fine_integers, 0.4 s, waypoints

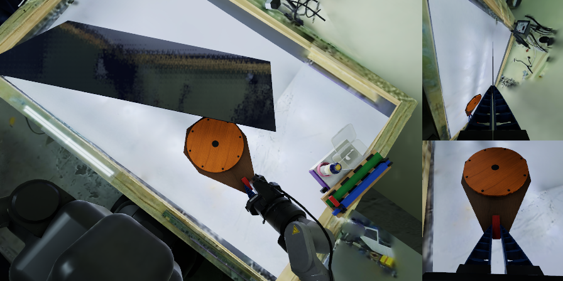R 372 -176 21, 16 60 -78, 97 -26 0, 16. L 171 570 275, 81 -3 -59, 58 27 77, 2. Camera 249 -66 927, 18 9 -98, 60 -80 4
37242,-17561,2069,-20891,-16030,-7328,1602,17110,56956,27534,13985,18109,6703,215

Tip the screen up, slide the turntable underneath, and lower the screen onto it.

37338,-14816,2262,-20821,-16065,-7381,0,17011,57181,27730,13970,18097,6821,0
